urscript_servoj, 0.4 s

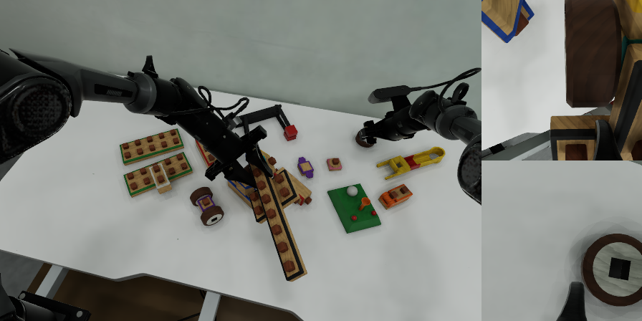R joints 1 149 -113 22 31 -39, 579 -262 54, 47 18 -87, 37 -93 1, 66. L joints -18 124 -74 -63 55 3, 332 5 147, -14 -74 -65, 39 -65 66, 31. Camera 21 -22 643, 56 12 -82, 21 -98 0
servoj([0.0126, 2.6087, -1.9655, 0.3822, 0.5407, -0.6860]) # right
rq_move(85) # right
servoj([-0.3199, 2.1581, -1.2920, -1.1009, 0.9560, 0.0573]) # left
rq_move(175) # left

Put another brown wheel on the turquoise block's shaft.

servoj([0.0194, 2.6909, -2.0671, 0.3942, 0.5727, -0.7067]) # right
rq_move(84) # right
servoj([-0.3199, 2.1581, -1.2920, -1.1010, 0.9560, 0.0562]) # left
rq_move(255) # left
